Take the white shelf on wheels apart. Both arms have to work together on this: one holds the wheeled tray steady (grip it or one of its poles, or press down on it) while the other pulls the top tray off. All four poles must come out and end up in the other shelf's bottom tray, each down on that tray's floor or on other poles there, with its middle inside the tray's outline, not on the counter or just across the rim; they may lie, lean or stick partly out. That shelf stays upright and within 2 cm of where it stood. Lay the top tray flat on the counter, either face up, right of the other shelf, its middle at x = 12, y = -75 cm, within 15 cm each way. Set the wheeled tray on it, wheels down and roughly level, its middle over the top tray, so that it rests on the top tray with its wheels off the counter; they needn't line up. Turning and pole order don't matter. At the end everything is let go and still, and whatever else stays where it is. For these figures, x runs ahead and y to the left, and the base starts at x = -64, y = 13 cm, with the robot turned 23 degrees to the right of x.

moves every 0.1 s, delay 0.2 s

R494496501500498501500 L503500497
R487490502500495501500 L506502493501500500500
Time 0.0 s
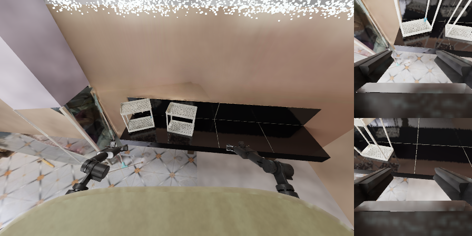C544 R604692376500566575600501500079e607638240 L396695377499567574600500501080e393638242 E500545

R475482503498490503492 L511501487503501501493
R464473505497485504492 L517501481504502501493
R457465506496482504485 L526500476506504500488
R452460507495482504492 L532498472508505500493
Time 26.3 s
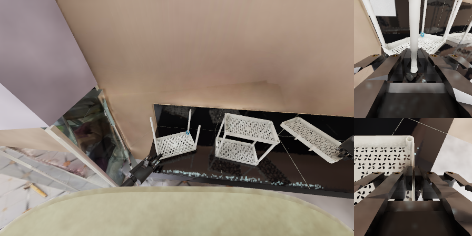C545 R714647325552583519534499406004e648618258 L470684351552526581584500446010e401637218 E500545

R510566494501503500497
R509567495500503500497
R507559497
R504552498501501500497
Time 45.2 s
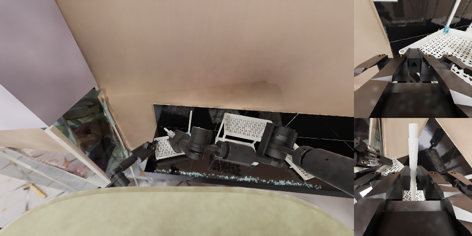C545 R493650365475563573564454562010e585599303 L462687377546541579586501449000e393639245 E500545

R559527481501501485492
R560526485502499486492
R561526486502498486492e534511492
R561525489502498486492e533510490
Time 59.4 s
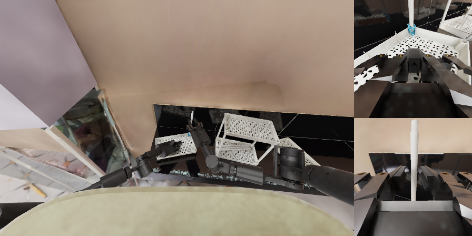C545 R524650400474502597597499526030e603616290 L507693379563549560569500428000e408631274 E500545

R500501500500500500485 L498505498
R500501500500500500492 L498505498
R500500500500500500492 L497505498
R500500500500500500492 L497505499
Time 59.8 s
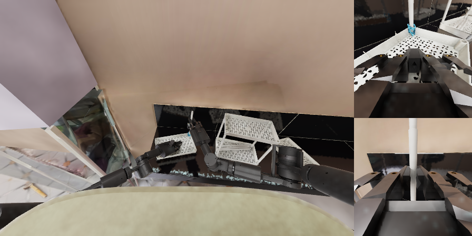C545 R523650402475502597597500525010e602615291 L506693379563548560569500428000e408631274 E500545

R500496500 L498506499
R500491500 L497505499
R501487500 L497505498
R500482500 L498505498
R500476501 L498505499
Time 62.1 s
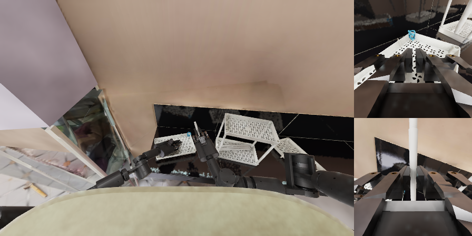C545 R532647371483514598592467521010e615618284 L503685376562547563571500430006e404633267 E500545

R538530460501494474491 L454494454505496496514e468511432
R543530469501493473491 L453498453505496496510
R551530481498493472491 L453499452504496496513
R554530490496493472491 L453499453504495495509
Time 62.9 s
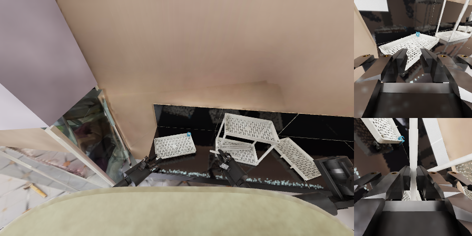C545 R568672349482534592537415538010e643607278 L468679341558530575579499439028e385635216 E500545

R553525521488494480491 L492500492
R547524525486494483491e517462508 L498499499
R530518531488498490491e505472513
R514514537488502495492
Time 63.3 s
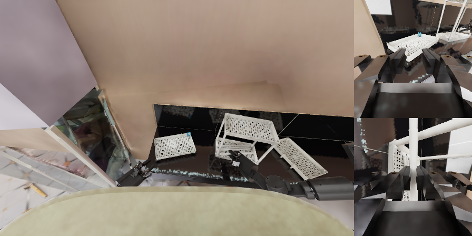C545 R591685355487555583502417556010e653590282 L461679335557529577581499441033e384632207 E500545

R501516531491502498492
R494515527495502501491
R496515516
R498512512
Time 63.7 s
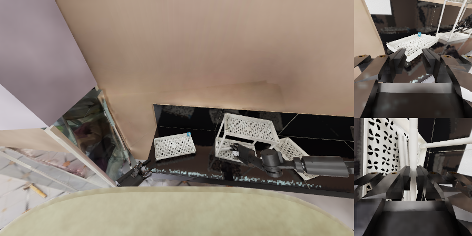C545 R597690368492566575497425566010e651582289 L462679335557529577581499441033e384632207 E500545

R499507506500500500516
R499502501500500500516
R500500500500500500514
R500500500500500500505
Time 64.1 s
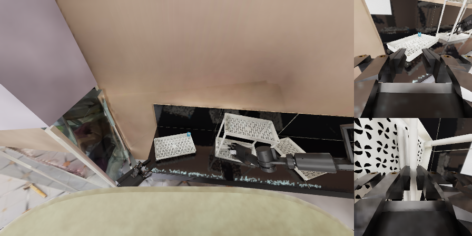C545 R597696373493568573497427568015e648584292 L462679335557529577581499441033e384632207 E500545

hold
hold
hold
R498495496
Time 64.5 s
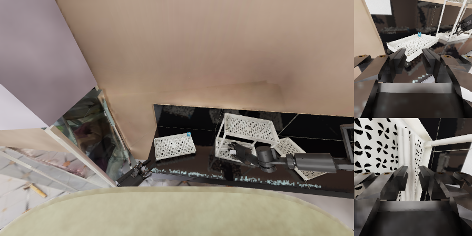C545 R597696373493568573497427568023e648584292 L462679335557529577581499441033e384632207 E500545

R497490493500501501500
R489480487502506504500
R481472481504511507500
R473481469505516511506
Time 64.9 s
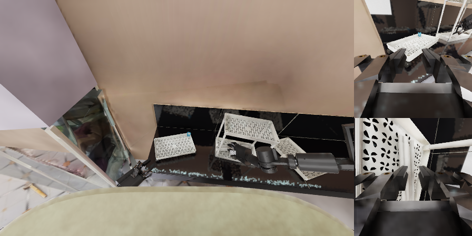C545 R595692370493568573500427568023e648584292 L462679335557529577581499441033e384632207 E500545

R467493460505518514506
R460507456502517517506
R459515458500517520500
R456508475497515520500e476537487
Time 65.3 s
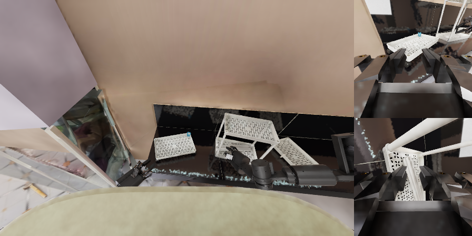C545 R585685359499562578525424560027e645593289 L462679335557529577581499441033e384632207 E500545

R455501490494513521500e479523494
R454492511491512522505
R452486525488512522505
R453485530486514520500
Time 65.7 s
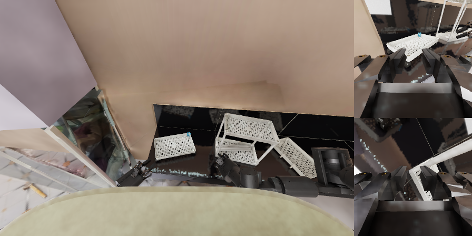C545 R565688349497567575563443553028e634608286 L462679335557529577581499441033e384632207 E500545

R456487533485515518500
R458490533484517516500
R462495530484518514500
R466497526486517512500e455503512
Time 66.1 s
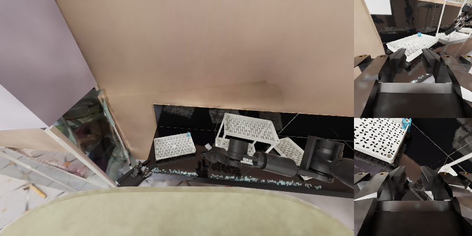C545 R548683360491577563584472547031e624606293 L462679335557529577581499441033e384632207 E500545

R472499520489515509500e457502508
R480500513492511506500
R489502507495507503500
R495500504498503501500
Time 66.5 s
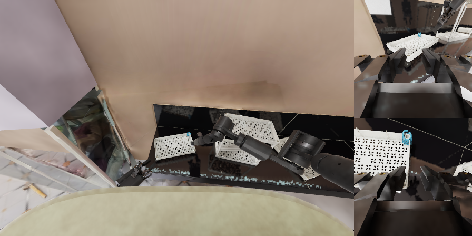C545 R533682372491588547597497525031e605605300 L461679335557529577581499441033e384632207 E500545

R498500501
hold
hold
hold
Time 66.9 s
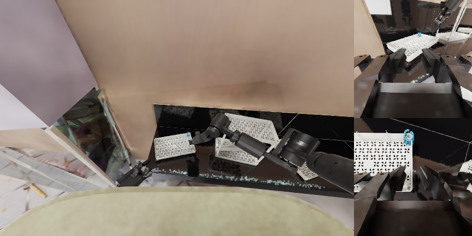C545 R531682373491589545598499521031e600605301 L462679335557529577581499441033e384632207 E500545

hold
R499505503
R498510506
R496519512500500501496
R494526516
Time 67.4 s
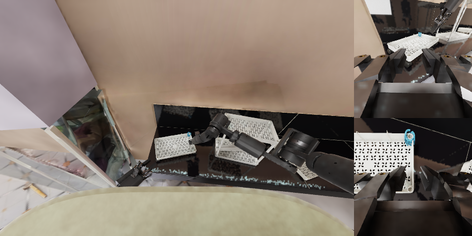C545 R531683374491589545598499521031e599605301 L462679335557529577581499441033e384632207 E500545

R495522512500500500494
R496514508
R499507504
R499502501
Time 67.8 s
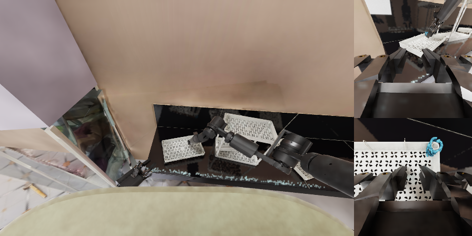C545 R529692380491589545598500521026e594606300 L462679335557529577581499441033e384632207 E500545

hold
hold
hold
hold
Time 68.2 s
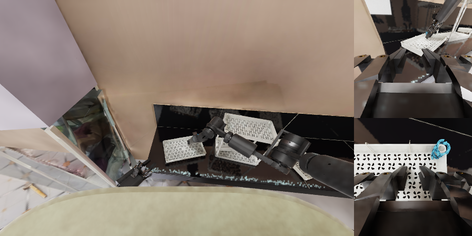C545 R529693380491589545598500521025e594606300 L462679335557528577581499441033e384632207 E500545

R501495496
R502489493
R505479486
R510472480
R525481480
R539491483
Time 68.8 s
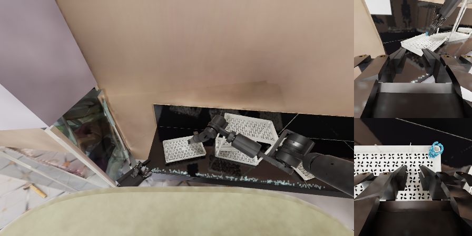C545 R529688377491589545598500521025e597606300 L462679335557529577581499441033e384632207 E500545

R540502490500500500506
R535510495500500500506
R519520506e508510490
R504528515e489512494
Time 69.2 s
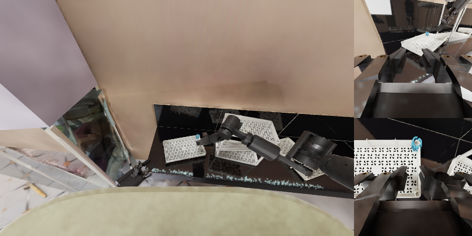C545 R544682371491589545598500521026e613606298 L462679335557529577581499441033e384632207 E500545

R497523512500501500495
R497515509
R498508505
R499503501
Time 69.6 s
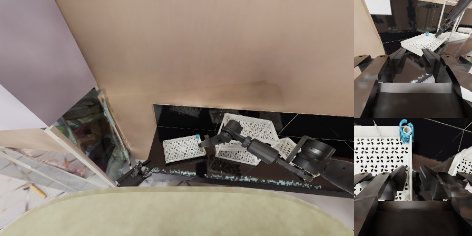C545 R547692374492589544598499520028e613609296 L462679335557529577581499441033e384632207 E500545

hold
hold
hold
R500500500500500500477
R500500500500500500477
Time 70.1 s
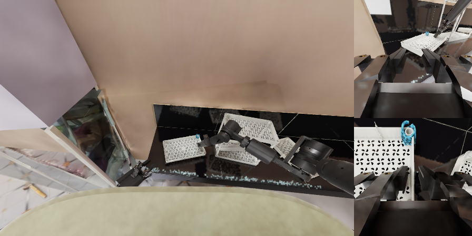C545 R546693375491589545598499521023e611609296 L462679335557529577581499441033e384632207 E500545

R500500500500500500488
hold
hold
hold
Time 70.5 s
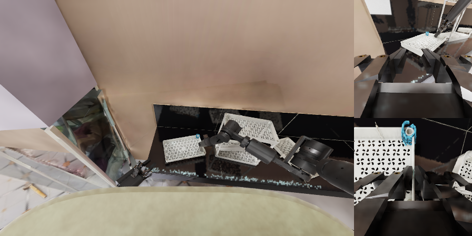C545 R546693375491589545598500520004e611609296 L462679335557529577581499441033e384632207 E500545

R501495500
R500488500
R499486500
R500485500
R500491501
R500498501
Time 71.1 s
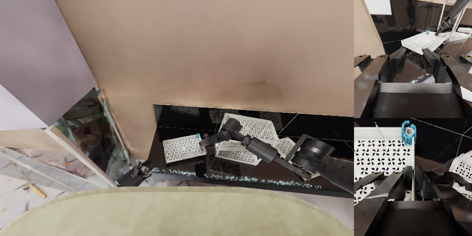C545 R546689375492589545598498522004e612608296 L462679335557529577581499441033e384632207 E500545

hold
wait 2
R498493500
R497485500499502501497
R495467500499505500497
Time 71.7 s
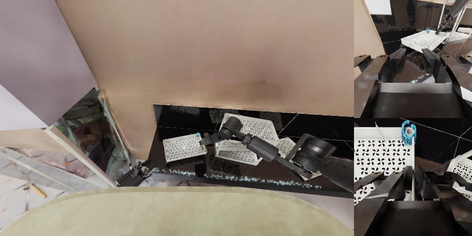C545 R546687375492589545598498521004e612607297 L462679335557529577581499441033e384632207 E500545

R494454499500507500497
R492441500500509500497
R495436500500510500497
R498431501500510500497e481478517
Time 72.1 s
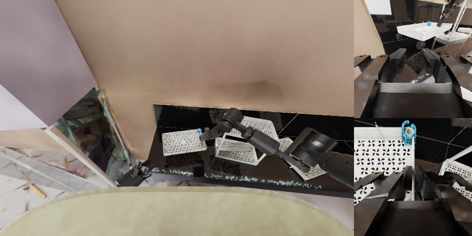C545 R545672375496590544599498513004e610602302 L462679335557529577581499441033e384632207 E500545

R503432502500510500497e482477516
R515437502500509500497
R524438503500508501497
R538446502500508501497
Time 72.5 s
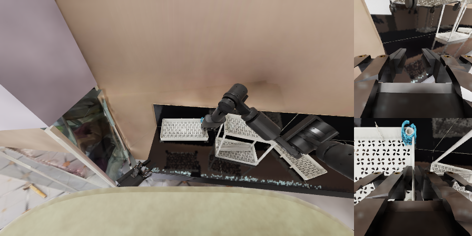C545 R546644375502590544600499498004e604591309 L462679335557529577581499441033e384632207 E500545

R548453500501508500497
R555464496501508500497
R560469494501508500497
R562476490500508500497e535495492
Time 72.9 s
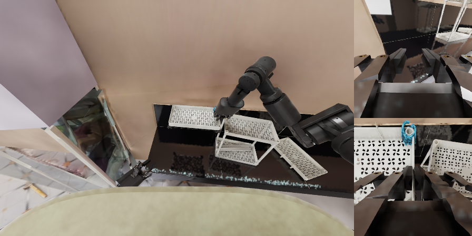C545 R562622375507590544599499487004e611581312 L462679335557529577581499441033e384632207 E500545

R563478487500508500497e537496489
R564482484500509500497
R565484483500510500497
R564486481500510500497
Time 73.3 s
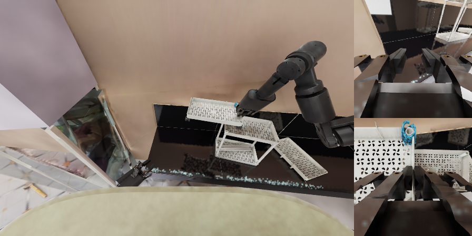C545 R589611370512589543597499475004e627577308 L462679335557528577581499441033e384632207 E500545

R564488480499510499497
R564489479499510500497
R564490478500510500497
R565492477500511500497
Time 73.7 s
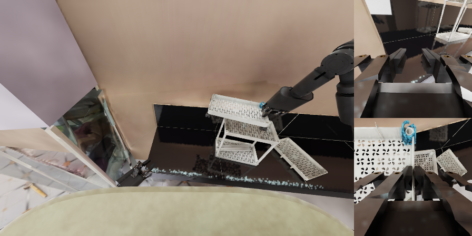C545 R612605363517590541593499463004e642574301 L462679335557528577581499441033e384632207 E500545

R565493476500511500497
R564496476500512500497e538485457
R564498475500513500497e535484454
R563502474500514500497
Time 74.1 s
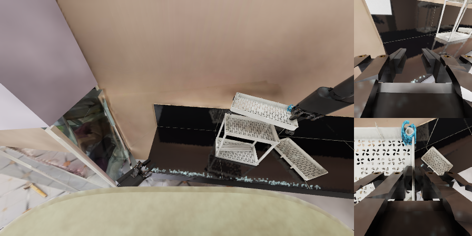C545 R643601352524590538585499448004e661569285 L462679335557528577581499441033e384632207 E500545

R564505473500515500497
R560512472500516500497
R559518471500517500497
R558524470500519500497
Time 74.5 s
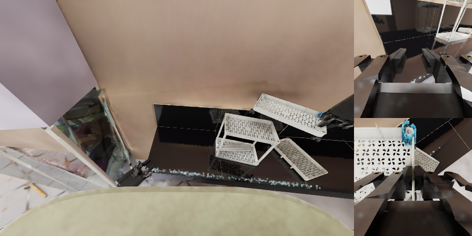C545 R669603341531590532573500431004e673562264 L462679335557528577581499441033e384632207 E500545

R556530470500521501497
R548539476500518500497
R543546481501516500497
R533554487500511500497
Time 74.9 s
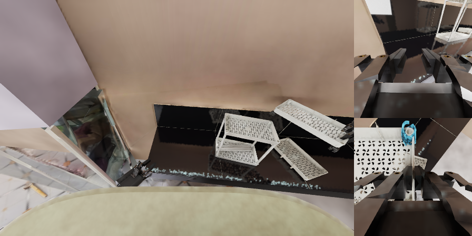C545 R693613330538590524550502414004e678548243 L462679335557528577581499441033e384632207 E500545

R526561491500507499497
R522564493500506499497
R521564493499506499497
R519565493499505499497
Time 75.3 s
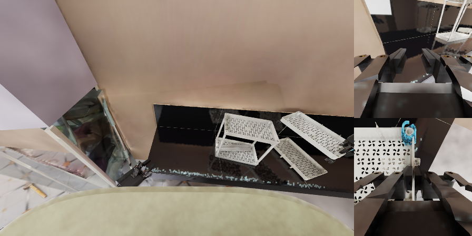C545 R706637325541589518536502407004e677548241 L462679335557528577581499441033e384632207 E500545

R518565493499504500497
R515559494499503500497
R511554495499503500497
R506538497
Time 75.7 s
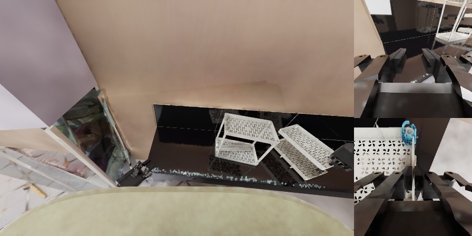C545 R715664322543589514529500404004e677558245 L462679335557528577581499441033e384632207 E500545

R502523498
R501511499
R500503500
hold
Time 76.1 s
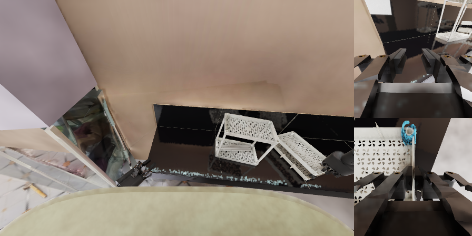C545 R717678320543589512528499404004e676567248 L462679335557528577581499441033e384632207 E500545

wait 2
R501503501500501499497
R502506501
R501508502500502500497
R501507501
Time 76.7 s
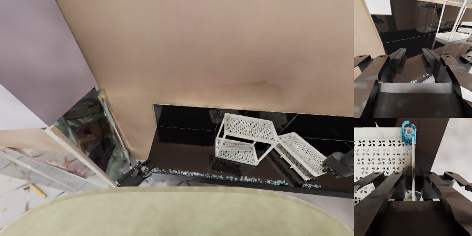C545 R718679320544589511527499404004e676568249 L462679335557528577581499441033e384632207 E500545

R500504500500501500514
R500501501500500500513
R500501500500500500528
R500500500500500500520
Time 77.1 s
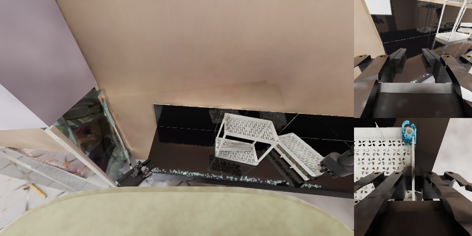C545 R718682321544589511525499403008e675570250 L462679335557528577581499441033e384632207 E500545

R500500500500500500513
hold
hold
hold
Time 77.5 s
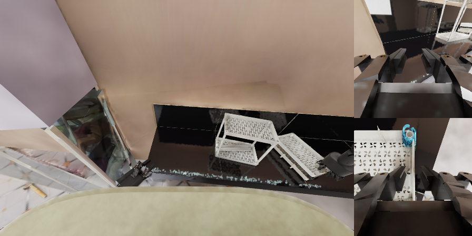C545 R718681321544589511525499403031e675570250 L462679335557528577581499441033e384632207 E500545

R499495500500500500506
R499489499500500500506
R496477499500500500514
R493468499500500500512
R492464498500500500515
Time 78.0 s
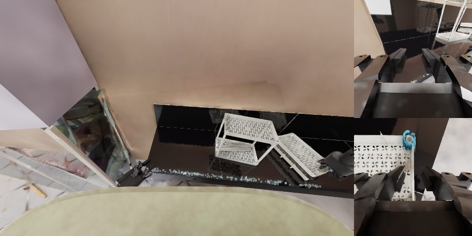C545 R718678320545589511525499403036e676567249 L462679335557528577581499441033e384632207 E500545

R490463497500500500510
R492473498501500500508
R495484499501500500505
R498493499
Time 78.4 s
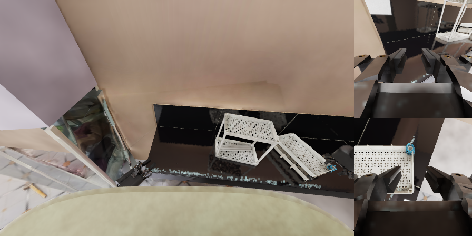C545 R714663320545589511525499403051e677559246 L462679335557528577581499441033e384632207 E500545

hold
hold
hold
hold
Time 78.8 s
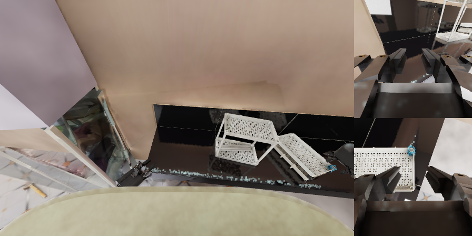C545 R713660320545589512525500403053e677556245 L462679335557528577581499441033e384632207 E500545

hold
hold
hold
hold
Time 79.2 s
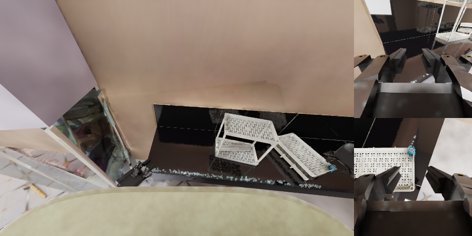C545 R713660320545589512525500403053e677556245 L462679335557528577581499441033e384632207 E500545

hold
hold
hold
hold
